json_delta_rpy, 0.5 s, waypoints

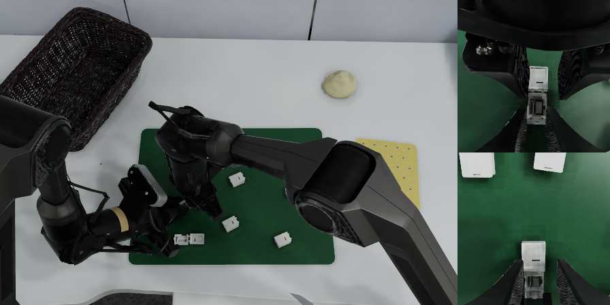R 275 68 24, 1 -2 -100, -82 -57 0, 26. L 259 98 18, 49 -65 -58, -80 -60 0, 15. Camera -120 -2 866, 50 1 -86, 1 -100 -1

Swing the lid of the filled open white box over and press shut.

{"right": {"position": {"x": 14.7, "y": -13.4, "z": -3.5}, "rotation": {"roll": 0.5, "pitch": -0.4, "yaw": 0.5}, "grip": 0.25}, "left": {"position": {"x": 0.0, "y": -0.1, "z": 0.0}, "grip": 0.12}}
